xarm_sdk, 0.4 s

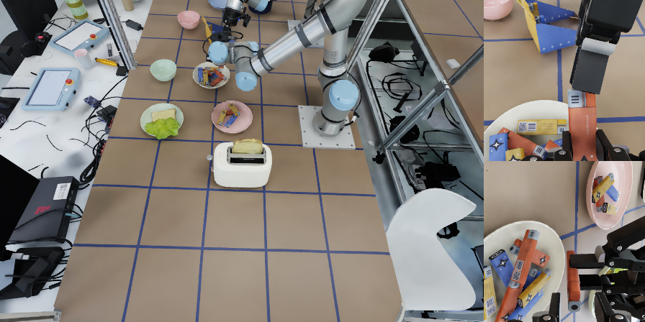R 525 38 172, 26 70 -67, -1 69 72, 33. L 528 86 134, 1 -71 -71, -100 -1 0, 25. Camera 456 1138 999, -4 -49 -87, -100 -1 5
right.set_servo_cartesian([525.0, 37.6, 172.2, 132.9, 10.7, 169.4])
right.set_gripper_position(323)
left.set_servo_cartesian([528.1, 86.1, 134.1, -179.8, -45.0, -89.6])
left.set_gripper_position(239)

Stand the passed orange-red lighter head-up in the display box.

right.set_servo_cartesian([524.0, 49.0, 157.0, 132.7, 10.5, 169.5])
right.set_gripper_position(190)
left.set_servo_cartesian([528.1, 86.1, 134.2, -179.9, -45.0, -89.6])
left.set_gripper_position(0)
